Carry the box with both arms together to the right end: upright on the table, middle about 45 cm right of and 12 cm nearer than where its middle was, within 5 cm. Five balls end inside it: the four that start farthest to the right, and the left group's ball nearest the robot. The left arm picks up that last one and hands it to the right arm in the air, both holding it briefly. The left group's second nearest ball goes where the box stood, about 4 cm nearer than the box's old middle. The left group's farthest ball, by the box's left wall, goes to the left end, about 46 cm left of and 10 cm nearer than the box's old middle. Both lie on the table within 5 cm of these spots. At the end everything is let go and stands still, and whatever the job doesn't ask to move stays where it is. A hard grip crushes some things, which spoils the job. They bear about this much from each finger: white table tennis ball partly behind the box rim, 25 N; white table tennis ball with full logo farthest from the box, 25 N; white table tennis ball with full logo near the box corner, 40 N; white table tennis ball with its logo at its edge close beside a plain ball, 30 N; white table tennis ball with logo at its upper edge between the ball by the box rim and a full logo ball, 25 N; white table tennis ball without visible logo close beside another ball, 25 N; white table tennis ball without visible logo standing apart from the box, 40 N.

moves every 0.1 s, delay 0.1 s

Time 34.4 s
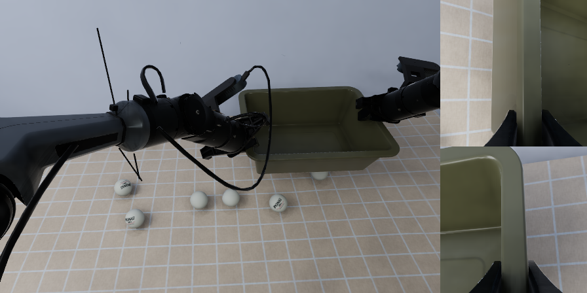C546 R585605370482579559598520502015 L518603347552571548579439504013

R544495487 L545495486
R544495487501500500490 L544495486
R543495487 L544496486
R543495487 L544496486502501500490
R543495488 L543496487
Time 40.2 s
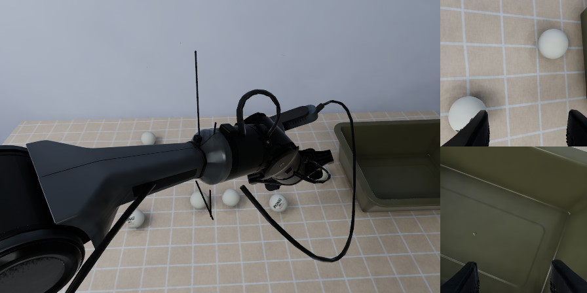C546 R622602345479589541590502544050 L533609331538581544591458499049

R474497503498490492500 L465498504498499503500
R474497503498491492500 L464498504499499503500
R472497503498490491500 L461499503499500504500
R468497503498489490500 L455500502498500505500
R474497504499491492500 L464500504498499504500
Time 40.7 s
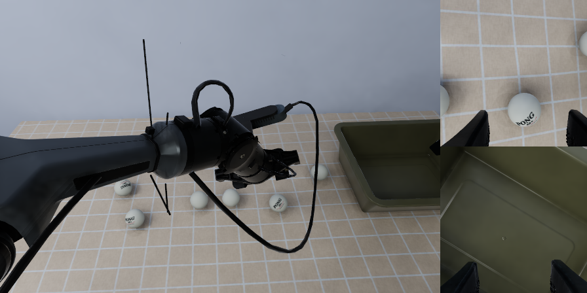C546 R607602345480593531580496560050 L516608332533584542593464497049

R475496504499491492506 L463500503498499504505
R473496505499491492505 L460501501498499504505
R469496505498489491500 L454501500498500505500
R474496504499491492500 L463501501498499504500
R474494504499491492500 L463501501497499505500
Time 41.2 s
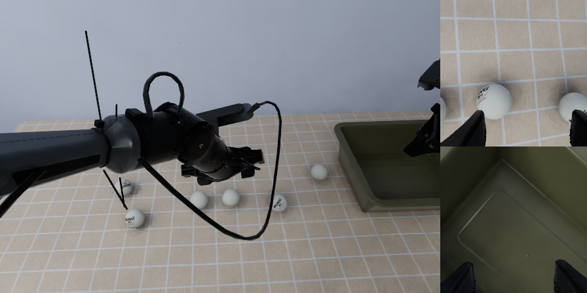C546 R595603346484596525569493572055 L501608333528586542595470497054

R472494505499490492500 L460501500497499505500
R468493505499489491500 L454501499497500506500
R473494504499490492500 L462501499498499504500
R473495504499490492500 L463501499498499504500
R471496504498490492500 L460501500497499504500
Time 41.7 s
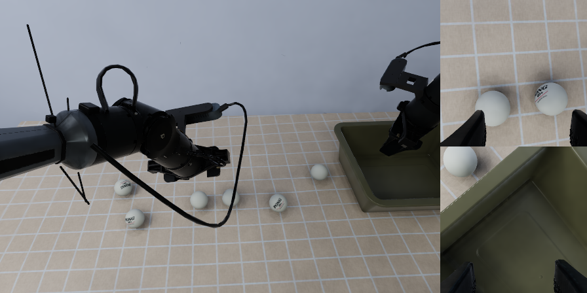C546 R583602347489597521557489581055 L486608333523589540597477496054

R468497505498489492500 L455501500497500505500
R474498504498491493500 L463501499497500504500
R474499504498491493500 L463502498497500504500
R471499504498490492500 L460503499497499505500
R468500505497488491500 L455503499497499505500
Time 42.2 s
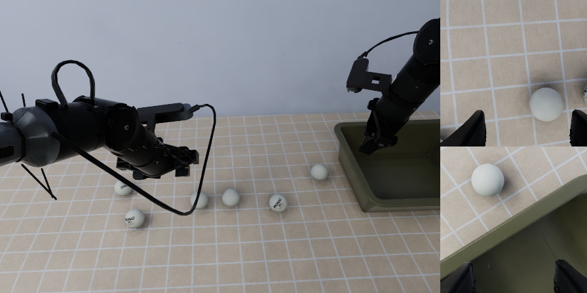C546 R572602348495599515543488589055 L471609334517591539598484494054

R473500504498491493500 L464502499498499504500
R476506505498491493500 L464504499498500504500
R476511505498490493500 L462506500497500504500
R474516506498488491500 L457508500497500505500
R479513505499490493500 L466506499497499503500
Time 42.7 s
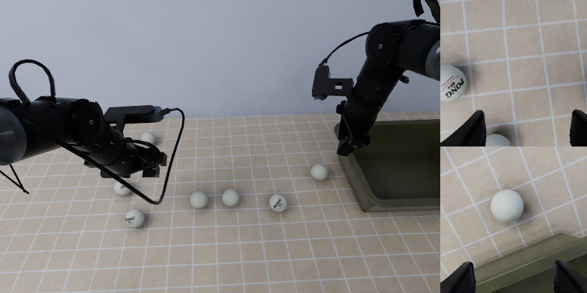C546 R560606349502599510528490596055 L455610335511592538599491493054

R486517505499490493500 L468511501497499503500
R492520506499491493500 L471514502497499503500
R496521507500491493500 L472517503497499503500
R496519507500491494500 L475517504498499502500
R496515507501492495500 L480514504498499502500
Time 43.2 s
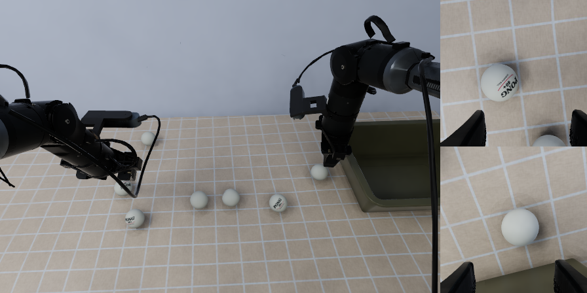C546 R557614349508600505517493598055 L444613335506593536600496492054

R497512507502493496500 L487514504
R498510507502494496500 L492514504
R499508506502495497500 L494513504499498500500
R500508505502495497500 L495512503
R500507505502495497500 L496512503499498500500
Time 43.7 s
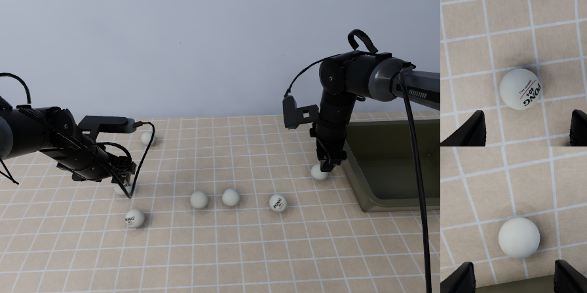C546 R556618350512599505510494599055 L440618337505593536600499491054

R500508505502495497500 L496512502
R499508504501495497500 L496511502498498501500
R499505504501496498500 L496509501
R499503504502497498500 L496506500
R499500504502498499500 L497503501
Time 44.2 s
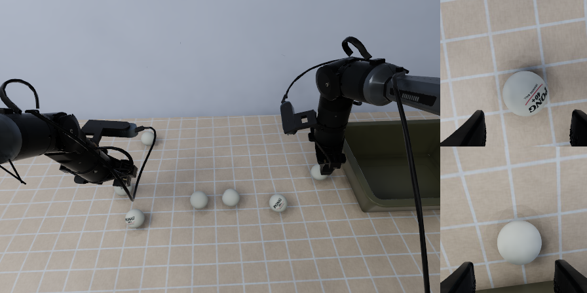C546 R557621350513599504506495600055 L439621338503594535600500490054

R498500504503499499500 L498502501
R498500504 L498502501
R498500504 L498502501
R499499503 L498501501
hold
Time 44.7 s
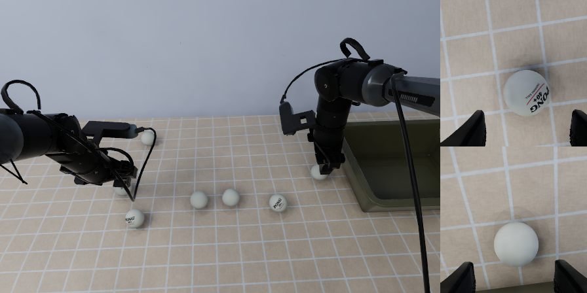C546 R556621351514599506504493600055 L439622338503594534600500492054

hold
hold
hold
hold
hold
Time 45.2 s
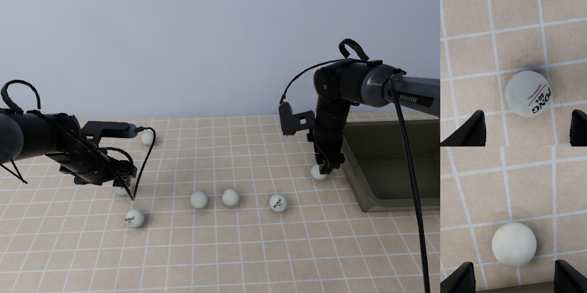C546 R556622351514599507504493600055 L439622338503594534600500492054

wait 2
R500508501 L501509503
R501517502 L502517507
R501515502 L502515507
R501518501 L502514508
R502519501 L503513509
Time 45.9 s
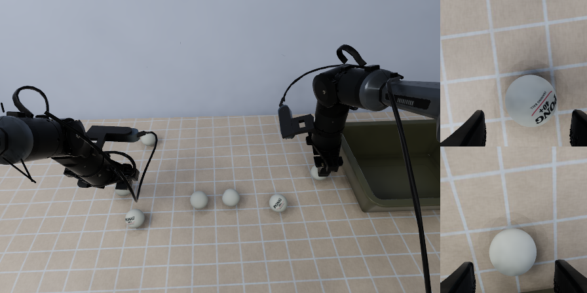C546 R556625351514599508504492600055 L439627339502595533600500493054

R502519501 L503513509
R502518501 L503512508
R501514501 L503509506
R502513501 L503507506
R502512500 L503506506
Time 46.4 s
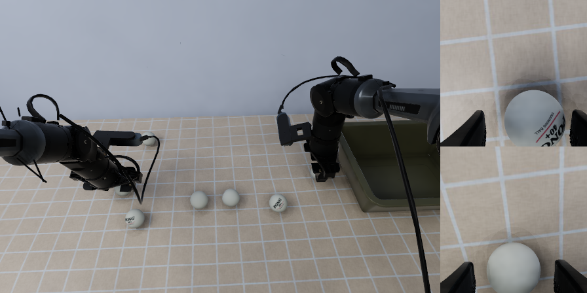C546 R556630352514599508504492600055 L439632341502594533600500494054

R503513500 L503507506
R503513500 L503507505
R503511500 L503506504
R503508500499500500495 L503503503502502500495
R503506500499500500495 L503500503502502500495
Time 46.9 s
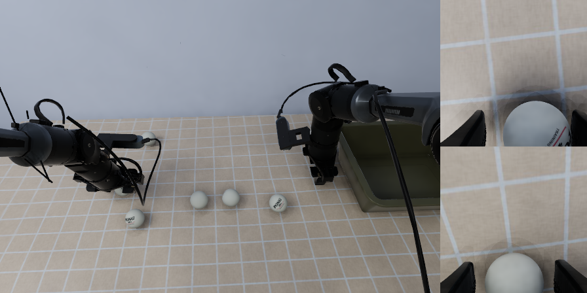C546 R556633352514599508503492600053 L439635343502594533600500494052

R503505500499500500492 L503499502502501500492
R503505499498500500492 L503500501501501500492
R503504499498501500492 L503500500501501500492
R503503500499501500492 L502500500500501500492
R502501500499501500492 L502501499500501500492
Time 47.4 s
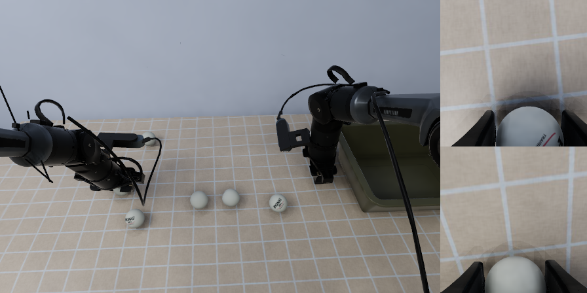C546 R557634352514599507504492600039 L439634343503594535600499494039

R501500500500500500492 L502501499500501500492
R500500500500500500495 L501501499500501500495
R500500501500500500495 L501501498500500500495
R500500500500500500506 L500501498499500500506
L500501498
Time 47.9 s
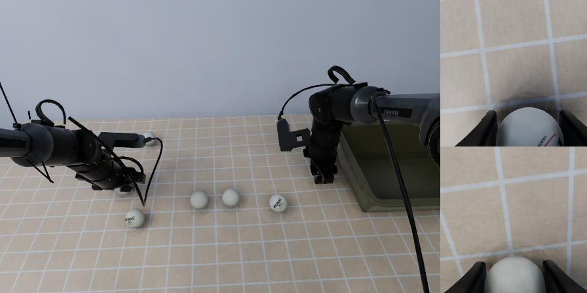C546 R557634352514599507504492600039 L439634344503594535600499493038

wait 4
R498489499501501500500 L500494499500501500500
R496478499501502501500 L500488499501502500500
R494465499503504501500 L505481501502503500500
R492454498504504502500 L509476505504503499500
R490449497505505502500 L512474508504504499500
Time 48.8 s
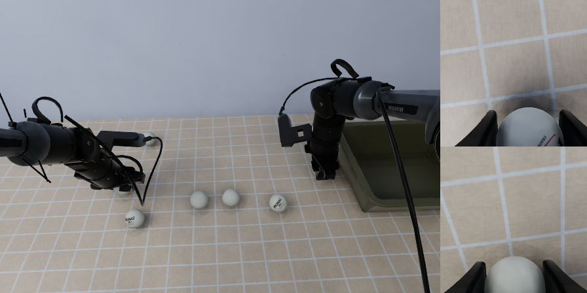C546 R557629352514599508506491599039 L440632343504594534600499491038

R496449497505505502500 L518475513505505499500
R501450497505505502500 L524476516506505499500
R506451498505505503500 L527478518506505498500
R505464498503504502500 L519482514505503499500
R517474500503505502500 L519485514505503499500
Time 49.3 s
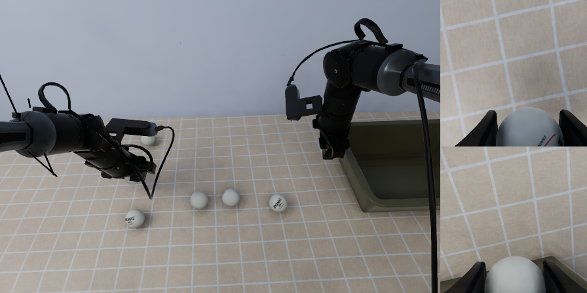C546 R557611352513598513511485598039 L448625346508592538599498484038

R529481501503505502500 L522487515505503499500
R538482502504505502500 L527487518506504499500
R529486501503503502500 L520491515504503499500
R529491501504503502500 L520493514504503499500
R531495503504503502500 L522494516504503499500
